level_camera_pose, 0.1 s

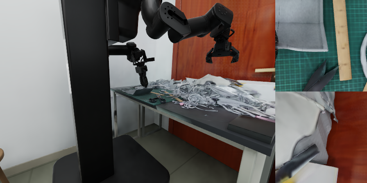R 533 -20 743, 52 57 63, 77 1 -64, 95. L 58 140 876, 22 97 13, 51 0 -86, 8. Camera 213, 0 20 98, 100 0 0
R633495436552557563577501436095 L514535469522597513551500414008

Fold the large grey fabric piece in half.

L514534470522597513551500414000
